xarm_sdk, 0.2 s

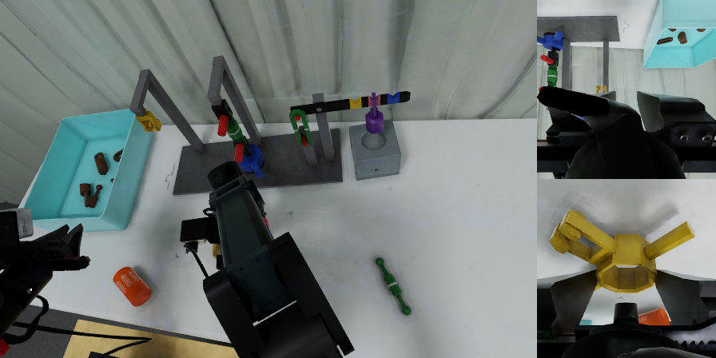R 351 120 39, -12 48 -87, -97 -24 0, 58. L 289 321 244, 87 13 -47, -15 99 1, 27. Camera 165 -189 705, 45 32 -84, 20 -95 -26
right.set_servo_cartesian([350.8, 119.7, 39.3, 179.8, 29.9, -76.2])
right.set_gripper_position(579)
left.set_servo_cartesian([288.9, 320.7, 243.6, 179.0, 62.2, -172.5])
left.set_gripper_position(266)

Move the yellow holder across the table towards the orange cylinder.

right.set_servo_cartesian([351.6, 119.9, 34.6, 179.9, 29.9, -76.3])
right.set_gripper_position(171)
left.set_servo_cartesian([288.8, 320.9, 243.6, 179.0, 62.1, -172.5])
left.set_gripper_position(273)
